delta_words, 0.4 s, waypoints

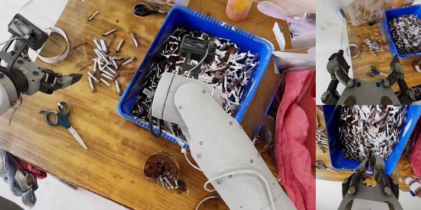R 76 886 300, 12 93 34, 96 -2 -28, 6. L -213 833 375, 48 57 67, 81 1 -59, 121. Camera 1008, 0 95 31, 100 0 0

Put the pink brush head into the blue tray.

R right 46 down 21 away 30 tipaway 2 cw 6 tipleft 2 close 6
